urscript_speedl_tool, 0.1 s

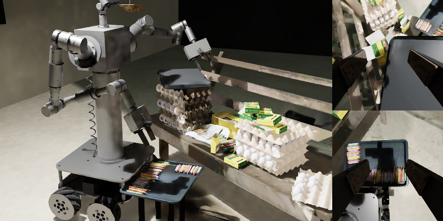R -80 690 1473, 44 87 -20, -38 -3 -93, 63. L 243 460 2055, 42 82 -39, -90 32 -28, 71. Camera 884, 0 34 94, 100 0 0

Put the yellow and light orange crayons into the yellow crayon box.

speedl(in_tool([-0.069, -0.128, 0.097, -0.13, -0.49, -0.02]), a=5) # right
rq_move(76) # right
speedl(in_tool([0.248, 0.010, 0.136, -0.52, -0.09, 0.86]), a=5) # left
rq_move(43) # left
